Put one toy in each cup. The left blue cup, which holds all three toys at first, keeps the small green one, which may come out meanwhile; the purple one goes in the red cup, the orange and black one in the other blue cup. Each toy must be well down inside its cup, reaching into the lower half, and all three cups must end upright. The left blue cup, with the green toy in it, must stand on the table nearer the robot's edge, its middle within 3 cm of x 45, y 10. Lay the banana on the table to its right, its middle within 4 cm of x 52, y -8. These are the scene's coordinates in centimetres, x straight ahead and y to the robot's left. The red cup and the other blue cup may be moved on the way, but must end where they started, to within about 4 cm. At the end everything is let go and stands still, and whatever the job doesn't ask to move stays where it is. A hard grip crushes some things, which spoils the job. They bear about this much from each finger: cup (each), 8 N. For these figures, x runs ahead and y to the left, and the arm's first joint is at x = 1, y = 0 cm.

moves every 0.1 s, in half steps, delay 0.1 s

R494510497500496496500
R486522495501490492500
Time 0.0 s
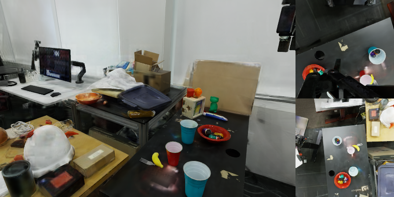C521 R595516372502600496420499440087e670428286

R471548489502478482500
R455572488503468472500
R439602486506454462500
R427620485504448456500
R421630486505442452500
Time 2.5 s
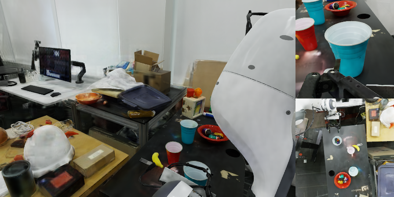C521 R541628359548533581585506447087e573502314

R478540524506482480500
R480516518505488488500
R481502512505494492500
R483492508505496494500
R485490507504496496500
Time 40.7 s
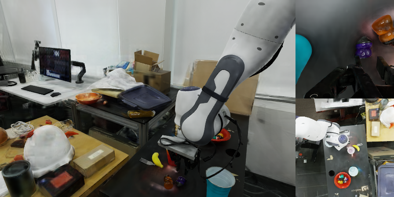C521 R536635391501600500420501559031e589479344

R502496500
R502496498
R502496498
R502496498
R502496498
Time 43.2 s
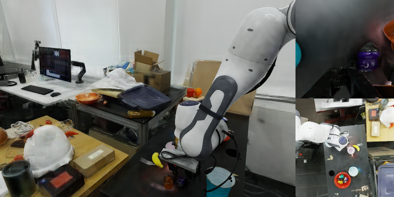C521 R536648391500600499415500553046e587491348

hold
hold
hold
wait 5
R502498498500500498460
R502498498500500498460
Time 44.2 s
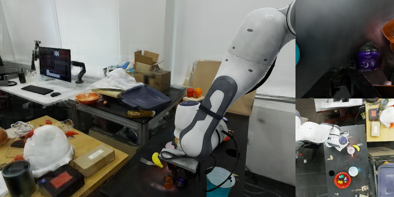C521 R536648391500600499415500553044e587491348

R502498498500500498460
R502498498500502498467
R502498498500502498467
R502498498500500498467
hold
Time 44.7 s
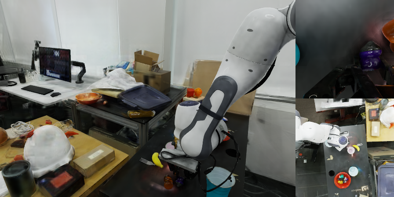C521 R536648391500600499415500553034e587491348

R504498500
R504498500
R504498500
R504492500
R502486500
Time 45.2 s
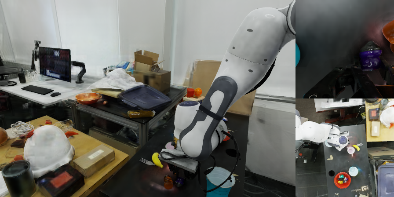C521 R536648391500600500415501553034e587490347

R502462500504500498490
R502442500508500497490
R502404502519500488490
R504374502530500479490
R503352512541500474490
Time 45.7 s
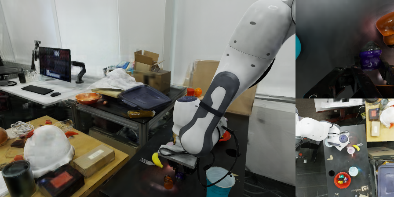C521 R536639394505600508415500553034e585485339

R500344518545502472490
R500358542547502472490
R502380566545502472490
R501422593543500472490
R495460610541498474490
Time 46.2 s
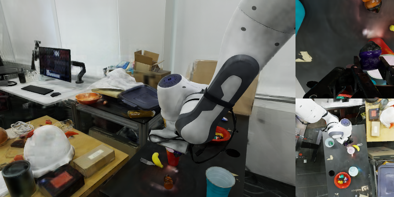C521 R535611403524590536416500554034e579477318

R485500609536498477490
R478532600532496481490
R477548572524494484490
R477552548517494488490
R477544526511494491490
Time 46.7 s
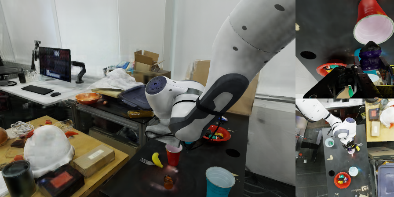C521 R535610418534579552417500555034e575486314

R479530514505494494490
R481522508502494496490
R485516505
R488516503
R490518501
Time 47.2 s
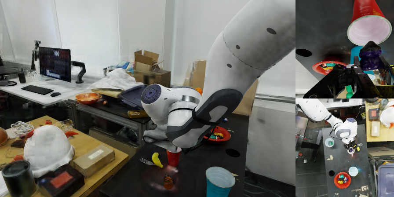C521 R533612420535576554416499554034e574492314

R492518499
R496516500
R498510500
R498506500
hold
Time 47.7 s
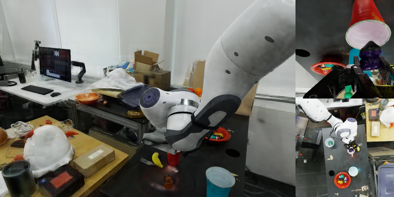C521 R532614420535576555415500553034e574494314

hold
hold
hold
hold
R500500496
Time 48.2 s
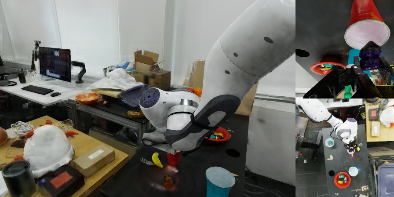C521 R532614421535576555415500553034e574494315

R498498496
R498498496
R498496496
R500496496
R500496496
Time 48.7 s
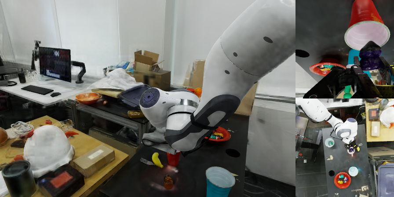C521 R532614421534576555415500553034e574494315

R502498498
R504500498
R506500499
R504500498
R504500496
R504500496
R504500496
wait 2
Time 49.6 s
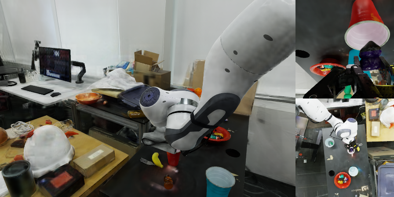C521 R532614420534576554415501553034e574493315

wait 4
R498508498
R498516498
R498532498
R500544500
R500552504
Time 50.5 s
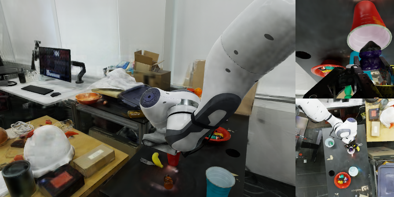C521 R533616418535577553415502553034e574494315

R497556510
R492550515
R488544519504502504490
R484534521505502507490
R484526521505502507490
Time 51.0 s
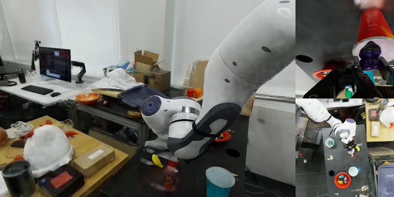C521 R534621417536577553415504552034e573496315

R484522519505504507490
R484520519505504507490
R484518517505502507490
R486518517504502504490
R486518517
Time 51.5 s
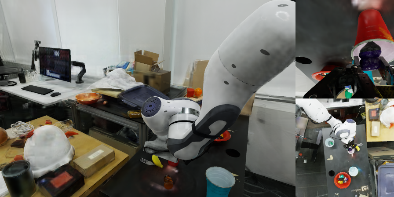C521 R534622418535577554415502553034e573498316

R489514513
R491508507
R496502502
R498498498
R500494496
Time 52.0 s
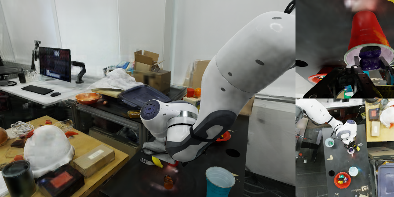C521 R532625420534577554415500553034e573501317

R502494496
R504494496
R504496496
R504496496
R504496496
R504496496
R504496496
R504496496500502500514
R504496496
R504496496
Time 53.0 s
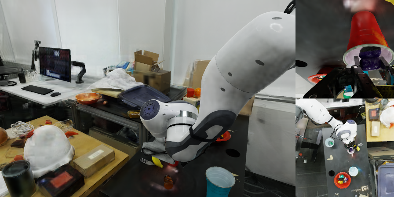C521 R532625420534577554415500553040e573501317

R504496496500500500496
R502500496500500500489
R505504494500500500490
R502504496
hold
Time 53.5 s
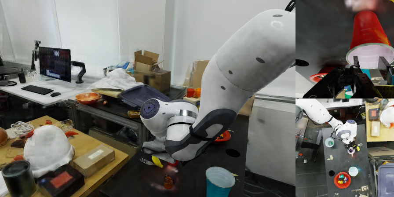C521 R533624420535577554416501554037e573500317

hold
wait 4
R498490504
R500482502
R499466492500496500500
R496452480502492498500
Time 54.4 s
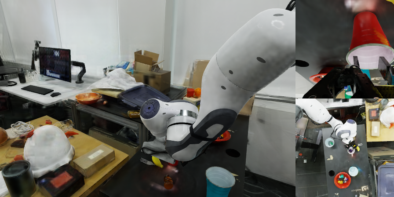C521 R532623419534577554416500554037e573499315

R488460439504480496500
R483472402505468494500
R480496373507460493500
R483512362509456493500
R485524364511456495500
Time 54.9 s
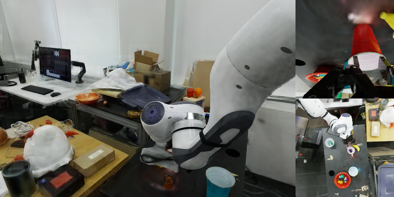C521 R526621402524576560408499539037e573494303

R486530374511458495500
R484536394511460495500
R481544412513462495500
R479550444512466497500
R481554468512470497500
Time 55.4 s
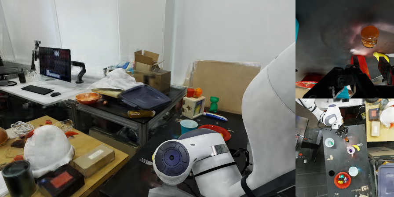C521 R524629376511574566401500516037e575496284

R484546498512476499500
R484536517510480499500
R484520525510486499500
R482508524508490499500
R478502520508494501500
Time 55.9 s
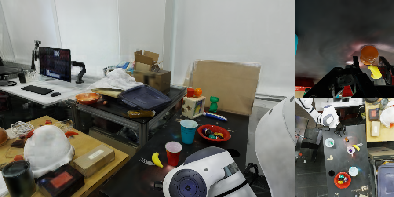C521 R525636374505573568400500507037e576503279

R476500518506494501500
R476500516506494501500
R478502516506494499500
R483504514506496501500
R489506511
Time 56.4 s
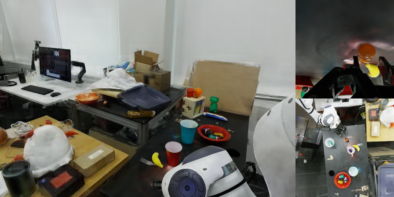C521 R522635375503572570400500505037e576504279

R495506508
R500502504
R500500500
hold
R502496498
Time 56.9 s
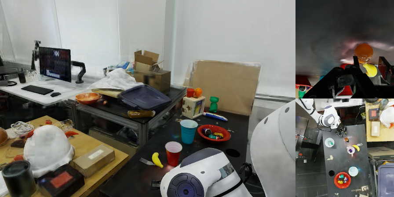C521 R521636377503571571400499504037e576506279

R502496498
R504496498
R504496496
R504498496
R504498496
R504496496
R505508509498500498521
R504518518498500498521
R505534535498498498519
R503550549498498498509
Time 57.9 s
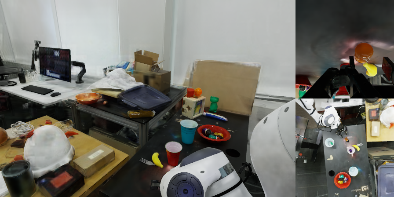C521 R522636378503570571400500505058e575508280

R499556550
R495560548
R491554533496494502500
R488546523496494502500
R487536511496494502500
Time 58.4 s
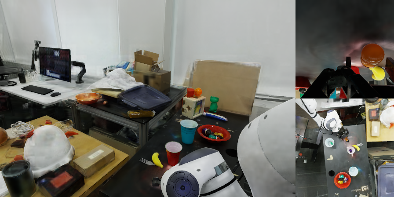C521 R524642386505570572400501506058e574512285

R485528505496494502500
R488522501496494502500
R490520501496494502500
R492520501496496502500
R492520501496496502500
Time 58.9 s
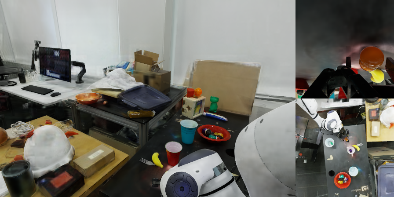C521 R523643386504570572400500505058e574514286

R494518501
R496514502
R498508502
hold
hold
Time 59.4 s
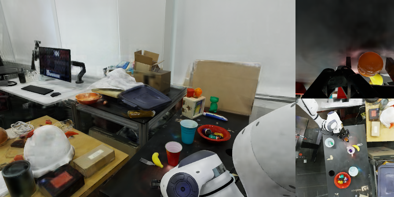C521 R522646386502571571400500504058e574516287

hold
hold
hold
hold
hold
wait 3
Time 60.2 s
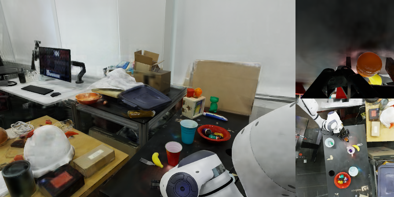C521 R522646386502571571400500503058e574516287

R502498498500500500460
R502498498500500500460
R502498498500500500460
R502498498500500500460
R502498498500500500464
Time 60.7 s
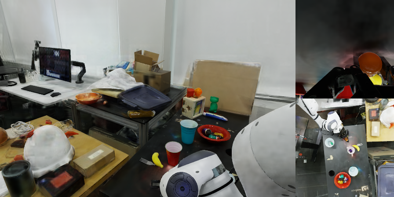C521 R522646386502571570400500503036e574516287

R502498498500500500465
R502498498500500500465
hold
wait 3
R502492498
R500484496
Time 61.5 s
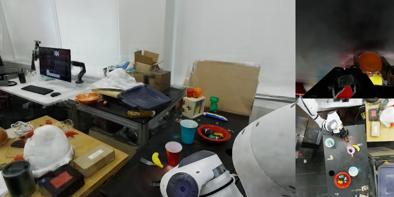C521 R522646386502571571400500503036e574515287

R501462494498500500490
R499438492494500499490
R502400496486500501490
R508366503480500500490
R520348520472502499490
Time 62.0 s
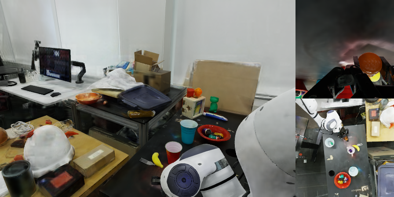C521 R522636385502573568400500503036e574504289

R531340537468502501490
R542352562464502500490
R551368577460500502490
R555392596460500502490
R556406610461500504490
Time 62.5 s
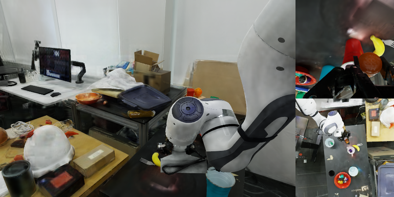C521 R528612397503585553400501504036e579476307

R556426624463500504490
R559440632466500501490
R561458639468500501490
R556472646470500499490
R554488650470502499490
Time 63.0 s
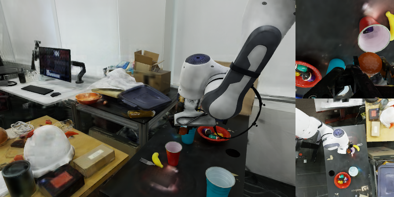C521 R540601419500594533400499503036e595462338

R553502654470502499490
R551516654468502499490
R549530658468504499490
R545544653470504499490
R540556649472504499490
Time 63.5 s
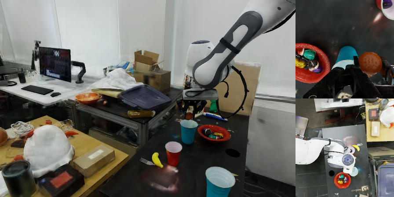C521 R552598444500599514400500501036e609466358

R532562630476504500490
R525564613478506500490
R516560586484506500490
R509554567488506499490
R505544547492506499490
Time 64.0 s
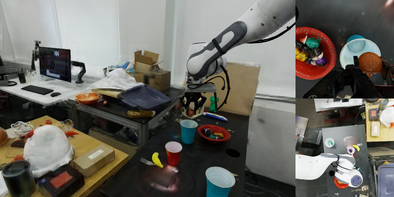C521 R557603460499600502400499501036e614481370

R505534533496506498490
R508526523496506498490
R512522517498506498490
R515520515498506496490
R517522516498506496490
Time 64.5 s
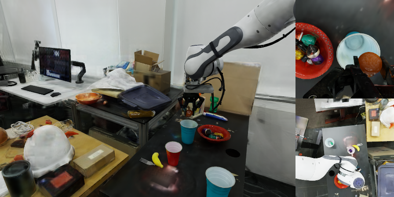C521 R556605462499600500400499501036e614487372

R514518517498506498490
R510510519500506498490
R504502517
R499494510
R496492504
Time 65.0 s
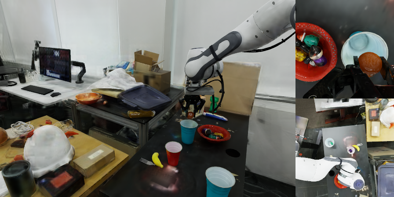C521 R558609465500600499400500503036e614491373

R496494498
R498496496
R501500494
R502500496
R504500496
